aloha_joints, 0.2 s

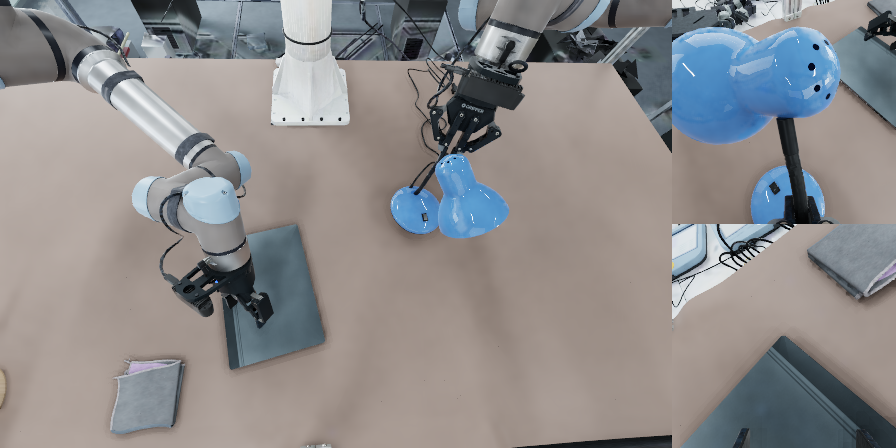R joints 42 -42 60 -57 93 99, 717 -154 50, 47 1 -88, -53 -80 -29, 87. L joints -42 -104 -126 -100 -103 -40, 467 264 264, 38 -19 -91, -44 -90 0, 13. Camera 803 6 704, -42 7 -91, 6 100 5
[-0.738, -1.814, -2.193, -1.748, -1.803, -0.692, 0.15, 0.724, -0.728, 1.043, -0.993, 1.619, 1.728, 0.99]

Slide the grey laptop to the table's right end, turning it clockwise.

[-0.738, -1.814, -2.193, -1.748, -1.803, -0.692, 0.00, 0.670, -0.597, 0.921, -1.012, 1.468, 1.323, 1.00]
